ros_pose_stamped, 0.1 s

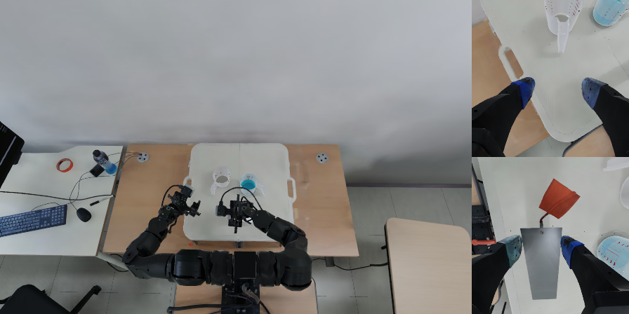R 275 52 105, 17 33 -93, 99 -5 16, 43. L 327 222 173, 61 -35 -71, -50 -87 0, 54. Camera -112 6 1365, 48 2 -88, 2 -100 -1
right_pose: {position: {x: 0.2748, y: 0.0521, z: 0.1049}, orientation: {x: -0.704, y: -0.685, z: -0.177, w: 0.061}}
right_gripper: {position: 0.0435}
left_pose: {position: {x: 0.3273, y: 0.2219, z: 0.1731}, orientation: {x: 0.894, y: -0.238, z: 0.365, w: 0.098}}
left_gripper: {position: 0.0545}

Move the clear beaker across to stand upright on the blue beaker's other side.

right_pose: {position: {x: 0.2656, y: 0.0550, z: 0.0857}, orientation: {x: -0.686, y: -0.713, z: -0.137, w: 0.049}}
right_gripper: {position: 0.0308}
left_pose: {position: {x: 0.3272, y: 0.2221, z: 0.1732}, orientation: {x: 0.895, y: -0.238, z: 0.365, w: 0.098}}
left_gripper: {position: 0.0553}
